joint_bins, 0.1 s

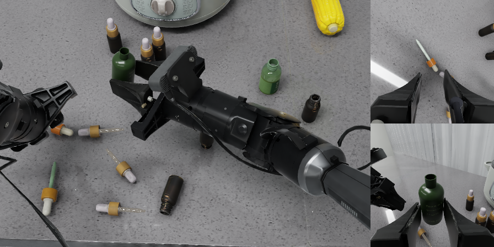R joints 30 109 -73 -48 -34 49, 409 89 145, 50 85 -14, 85 -52 -9, 31. L joints -19 87 -70 12 50 -62, 365 216 96, 47 5 -88, 53 -81 24, 30. Camera 11 -15 690, 51 4 -86, 3 -100 -2

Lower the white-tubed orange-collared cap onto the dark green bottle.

128 128 128 128 128 128 53 128 136 121 128 134 116 74
